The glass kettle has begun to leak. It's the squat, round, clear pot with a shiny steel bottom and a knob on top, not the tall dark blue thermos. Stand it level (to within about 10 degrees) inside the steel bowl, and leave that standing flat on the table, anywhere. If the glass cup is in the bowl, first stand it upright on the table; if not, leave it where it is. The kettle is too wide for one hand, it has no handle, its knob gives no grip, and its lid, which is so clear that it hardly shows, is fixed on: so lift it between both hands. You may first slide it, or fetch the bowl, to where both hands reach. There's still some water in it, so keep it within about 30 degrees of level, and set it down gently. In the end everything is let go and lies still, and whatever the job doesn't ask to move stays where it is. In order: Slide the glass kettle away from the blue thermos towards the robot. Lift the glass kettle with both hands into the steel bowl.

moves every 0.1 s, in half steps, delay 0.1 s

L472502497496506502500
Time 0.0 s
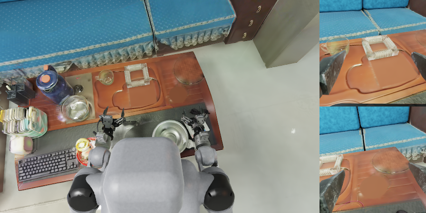C570 R547772354485527595599500515088e571748191 L440773352514528595599498486088e413746191

L446504494493510505500
L401508489489516511500
L377516485483522512500
L351514486482522516500
L351514486482522514500
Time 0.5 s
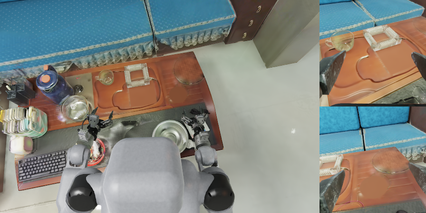C570 R547772354485527595599500515088e571748191 L419774349528539588595502469088e398738194

L349518486480522514500
L349518486480522514500
L349518486482522514500
L349520486482522514500
L350534490480522514500
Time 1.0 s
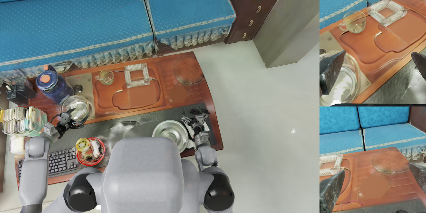C570 R547772354485527595599500515088e571748191 L385778345542555572585505447088e375722206

L352544494478522514500
L361562501478522514500
L369576506478524514500
L394588509479520512500
L421564506485510510500
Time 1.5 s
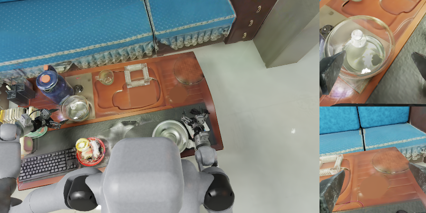C570 R547772354485527595599500515088e571748191 L356793346549571551570503428088e361711232

L430572511485516508500
L436574519487518509500
L440578530487514507500e535570643
L465536528496504502500
L482506514
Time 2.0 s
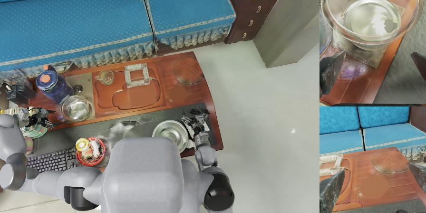C570 R547772354485527595599500515088e571748191 L344809349550579537560500420088e363721255

L492500499
hold
hold
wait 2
L510516505
L517534512
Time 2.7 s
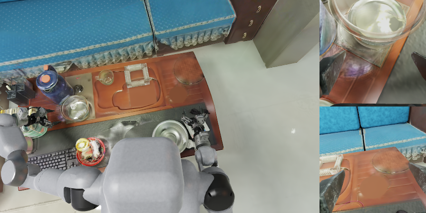C570 R547772354485527595599500515088e572747192 L343810349549579537560500420088e364722259

Re534492506 L525550515
Re541490508 L522552516
R496502500 L520550516
R498502498 L518546516
L513530513
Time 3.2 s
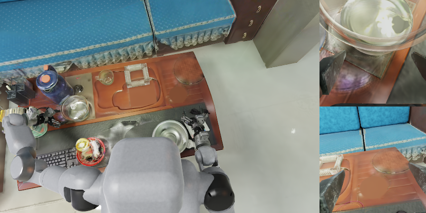C570 R547772354485527595599499515088e576746193 L350823354550578537560499420088e368727264

Re529492507 L511514511e501496508
R492504501500494500500e541492512 L515504510500502500500e496492502
R480510502498488498500 L520502502500506500500
R467518507496480496500 L535498508502508496500
R455522509496472496500 L551498511505512494500
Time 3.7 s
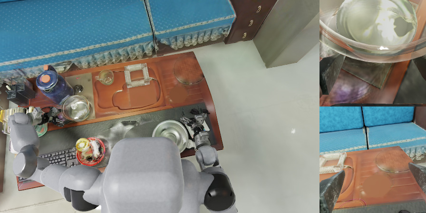C570 R542773354478528593597499523088e582746196 L354824355551578536558499419088e369728265

R445530510497464494500 L571500514505516492500
R436536511497458492500 L583500513505516492500
R434536513497454492500 L589500510505518492500
R436534515497454492500 L590500508505518490500
R438534517497454492500 L592498506505516490500
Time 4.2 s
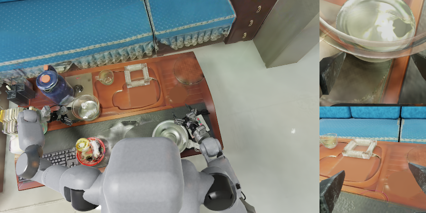C570 R525782355446534577581495558088e595747212 L372824358560573532547500412088e370730264

R438532517497454492500 L592500504505514490500e501504492
R442532518497456492500 L591500500505514490500e499502492
R442532518497456492500 L589500495505516492500
R442532518497454492500 L587500493503514490500
R442532520497454492500 L593500494503512488500
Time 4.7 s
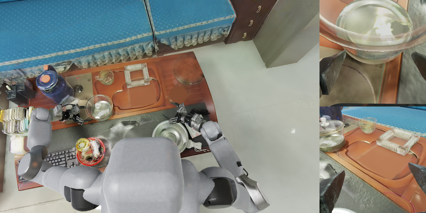C570 R507791356422540547549495587088e602750237 L392824358569567527537500407088e371732262

R441532524497456490500 L594500490503512490500
R439530524497456492500 L592500488503512490500
R435528523497456494500 L592498486503510490500
R437532523497456492500 L594498486503508490500e503508486
R433532523497456492500 L592498482503508490500
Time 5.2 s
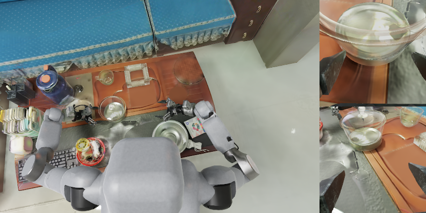C570 R491800358413548509509497600088e595752268 L414823356576560523529500404089e373736260

R431532525497456494500 L593498478503508488500
R439528524497462494500 L587500479503506490500
R447526525497470494500 L583500479503504490500
R464518520498480496500 L564498483501504492500
R476514516498486498500 L548500483501502494500
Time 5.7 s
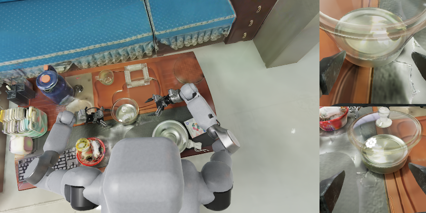C570 R476807360417552480476500597088e580750292 L433823351582554521525500403089e374738257

R493508511e493480531 L525498493
R499502510e508484515 L513500495
R507504507 L504498500
R507502509
R505500509 L504498500
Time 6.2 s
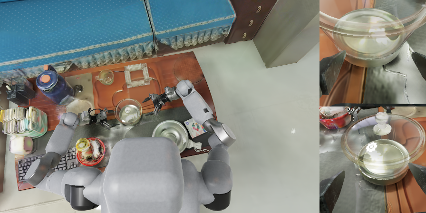C570 R475808360418552476473501596088e576748298 L435823351582553521525500403089e374739256

R505500509 L504498500
R506500505
R504500502
hold
hold
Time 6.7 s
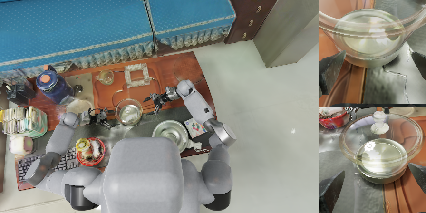C570 R476808361418552477474501596088e576749297 L436823351582553521525500403089e375739257

hold
R490516499502508500500 L493500509500504500500
R482534496502514500500 L486498517500508500500
R479554486498518500500 L487498527500516502500
R475560487498520500500 L489502529500522502500
R475556485498518502500 L493502531500520502500
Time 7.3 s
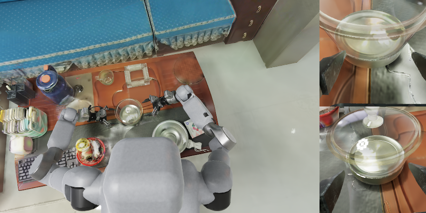C570 R472817362416553489486499599088e576751293 L435822354585552511513500401089e378740264

R474548483498516502500 L491504527500516502500
R475530489498508500500 L498506516500510502500
R471514491 L503510508e498486522
R472498499 L508504499e487482509
R474490495 L510496499
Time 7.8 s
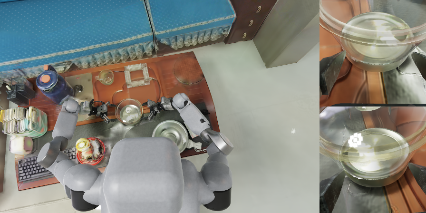C570 R468824360416553494493500600089e574755288 L436823358585553506506500400089e382741274

R477488493 L510492499
R478488496 L510494499
R478488496e502496504 L510494499
R480488496e502498504 L512494499
R482488496 L512494499
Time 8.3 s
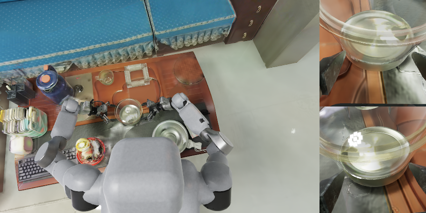C570 R467824360416554494494501600089e574755289 L436823358584554505507499400089e380739274

R482488496 L514494499
R482488496 L514494499
R482488496 L514494499
R482488496 L514494499
R482488496 L514494499
R482488496 L514494499
R482488496 L514494499
R482488496 L514494499
R482488496 L514494499
R482478496 L514484499
R482468496 L514474499
R480450498 L514456501
R480434500501500506500 L512444503
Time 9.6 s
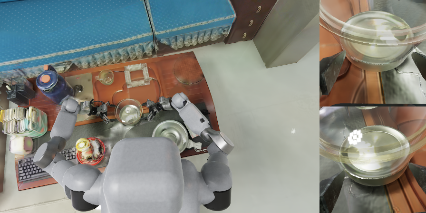C570 R467822360417555494493502600089e576754289 L436820357584555505507499400089e378737273

R480414500503500508500 L513426505e467464488
R480404500503498506500 L514416503e463456488
R480410500501498506500 L514422503
R482418500503498506500 L514434503
R482444500503498506500 L516458504
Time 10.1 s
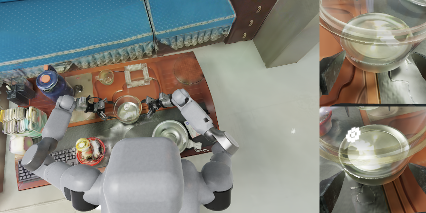C570 R467807360417555494494501600089e581753288 L436805357584554505507499400089e372731270

R482462500503498506500 L514476503
R480474498501498506500 L514488501
R480476498501498506500 L514488501
R480476498501498506500 L512488501
R480476498501498506500 L512488501
R480476498501498506500 L514488501
R480476498501498506500 L514488501
R480476498501498506500 L512488501
R480476498501498506500 L512488501
R480476498501498506500 L514488501
R480476498501498506500 L514488501
R480476498501498506500 L512488501
R502468484501500506500 L533480489
R521460470501502506500 L555472478502506496500
R549454453501504506500 L582464463502510496500
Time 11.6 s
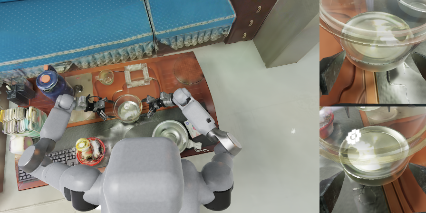C570 R471804358417555496495501600089e587751284 L440802356584554505506499400089e370729268

R564450443501506506500 L597458454502512496500
R573452435501508506500 L608460447502514496500
R576456432501508506500 L608464445502514496500
R578466430499506506500 L611474441500512496500
R578474430501506506500 L611480441500512496500
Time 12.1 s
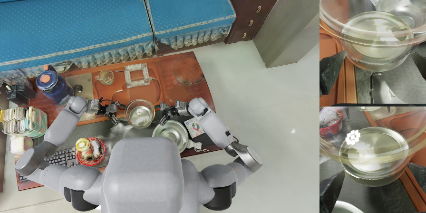C570 R493797344416554502503501600089e606745266 L461797344584555498499499400089e369729265

R578480430502508504500 L613484440500514496500
R580484428502508504500 L615486440501514494500
R580488430502506504500 L615488440503514494500
R580490430500506504500e553424421 L613490438501512494500
R578494428500506504500e548418429 L611492437501512494500
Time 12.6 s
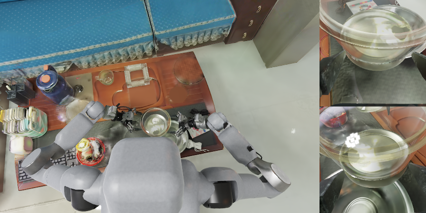C570 R516797329416554510512500599089e622728247 L485797332583555492490499400089e373734266

R576498430500506504500 L611496439501514494500
R563500440500506504500 L596496446501512494500
R548498449 L581494454501510494500
R517492470 L551488471501506494500
R496488485 L530484485501504494500
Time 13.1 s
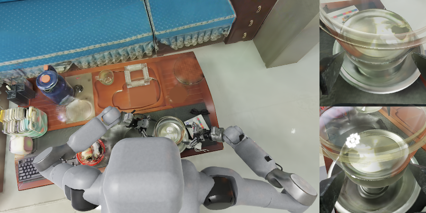C570 R533800317417555514517500599089e630712237 L502800322583555486484499401089e379740268

R482484496 L517484494
R482482496 L517484496
R482482498 L517484496
R482482498 L517484496
R482482498 L517484496
R482482498 L517484496
R482482498 L517484496
R482482498 L517484496
R482482498 L517484496
R482482498 L517484496
R482482498 L517484496
R482508496 L517508494
R482532496 L517534494
R481550492501500506500 L515554490
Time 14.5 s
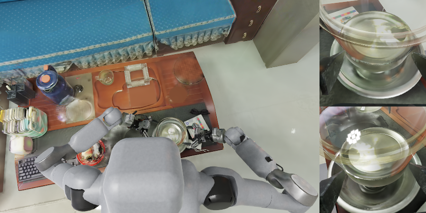C570 R534804317418555514516500599089e629713236 L503804321583554486483500401089e380742268

R481552494501500506500 L515558492
R480540496501500506500 L515546494
R480528498501500506500 L515534496
R480514502501500506500 L514518498
R480508502501498508500 L514512498
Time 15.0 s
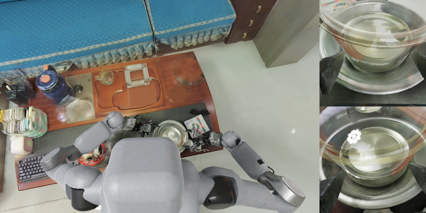C570 R534817315418555514517501599089e625723235 L503816320583554485483499401089e383745268

R480496502501498506500 L514500499
R480488502501500506500 L514494498
R480484502501500506500 L514490498
R480484502503500506500 L514490498
R480484502503498506500 L514490498
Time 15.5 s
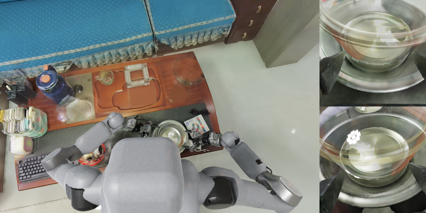C570 R534818316418555514517501599089e624725235 L503818320583554486483499401089e384746268

R480484500501498506500 L514488498
R480484500501498506500 L514488498
R480484500501500506500 L514488498
R480484500501500506500 L514488498
R480484500501498506500 L514488498
R480484500501498506500 L514488498
R480484502501498506500 L514488498
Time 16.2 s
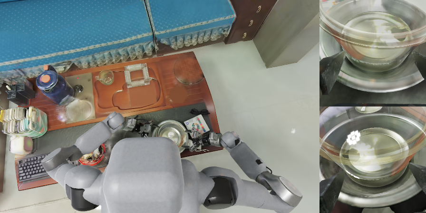C570 R534818316417555514517501599089e624725235 L503818320583554486483499401089e384746268

R480484500 L514488498
R480486500 L514488498
R480486500 L514488498
R484488498 L510490497
R488490499 L506494499
R492492497 L502496500
R496496498 L498498500
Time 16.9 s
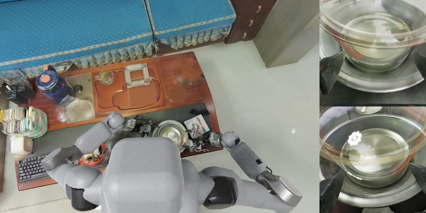C570 R534818316417554514516501599089e625724235 L503818320583554485483500401089e384746267

R513488495 L481490504
R529482493 L465482506
R543468491 L453470509
R547458491 L451458511
R541440490 L457440511
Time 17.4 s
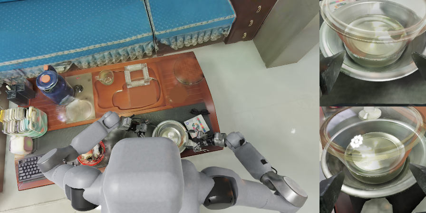C570 R542810314415552514517501599089e629714236 L495810321584552485483499402089e379741266

R537430492 L463430510
R529436491 L471432509
R525448491 L473442507
R513472491 L483470504
R505494492 L490492503
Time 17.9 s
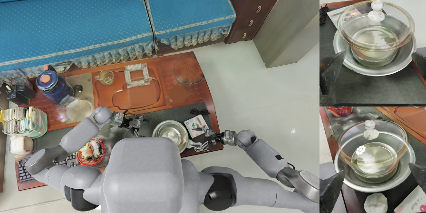C570 R547797314416552514516500599089e634698239 L490797323584552485483500402089e373735265

R498500496 L494502501
L494504501
L494504501
L494504501
L494502501
L496502502
hold
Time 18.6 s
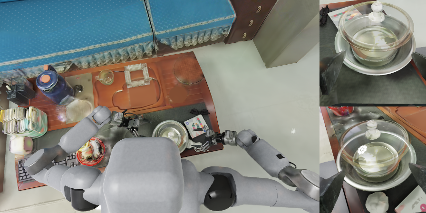C570 R547797313416552513516501599089e634696240 L490797323584552485483500402089e373734265

hold
hold
hold
hold
hold
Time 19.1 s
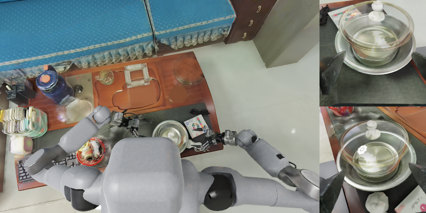C570 R547797313416552513516501599089e634695240 L489797323584553485483500402089e373734265

hold
hold
hold
hold
hold
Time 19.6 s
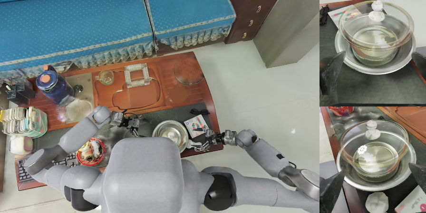C570 R547797313416552513516501599089e634695240 L489797323584553485483500402089e373734265

hold
hold
hold
hold
hold
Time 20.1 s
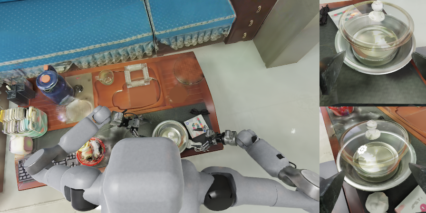C570 R547797313416552513516501599089e634695240 L489797323584553485483500402089e373734265

done
